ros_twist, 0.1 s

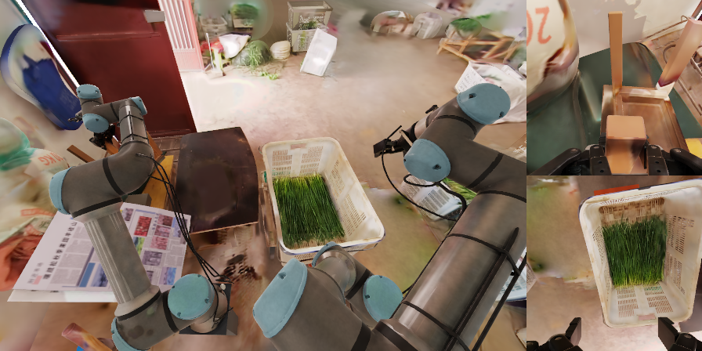R 373 -335 1097, 47 0 -88, -1 100 -1, 88. L 667 867 865, 5 33 -94, 97 -22 -3, 40. Camera -128 60 1582, 64 2 -77, 2 -100 -1

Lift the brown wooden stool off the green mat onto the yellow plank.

right_twist: {linear: {x: 0.000, y: 0.000, z: 0.000}, angular: {x: 0.00, y: 0.00, z: 0.00}}
right_gripper: {position: 0.088}
left_twist: {linear: {x: 0.014, y: -0.098, z: 0.062}, angular: {x: -0.12, y: 0.02, z: -0.17}}
left_gripper: {position: 0.000}
